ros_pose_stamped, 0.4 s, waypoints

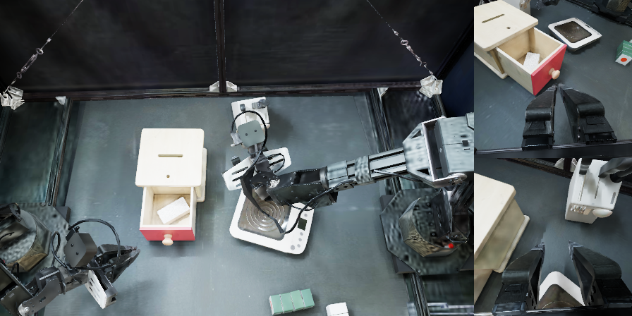R 177 -47 101, 71 26 -66, 36 -93 2, 32. L -47 193 115, 48 -75 -45, -78 -60 16, 0. Camera -265 -12 972, 45 -2 -89, -4 -100 0
right_pose: {position: {x: 0.1767, y: -0.0471, z: 0.1008}, orientation: {x: -0.894, y: -0.171, z: -0.408, w: 0.069}}
right_gripper: {position: 0.0323}
left_pose: {position: {x: -0.0472, y: 0.1932, z: 0.1155}, orientation: {x: 0.782, y: -0.338, z: 0.436, w: 0.291}}
left_gripper: {position: 0.0000}

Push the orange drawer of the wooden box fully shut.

right_pose: {position: {x: 0.2194, y: -0.0587, z: 0.0870}, orientation: {x: -0.901, y: -0.083, z: -0.424, w: 0.036}}
right_gripper: {position: 0.0316}
left_pose: {position: {x: -0.0443, y: 0.1820, z: 0.0806}, orientation: {x: 0.827, y: -0.290, z: 0.442, w: 0.190}}
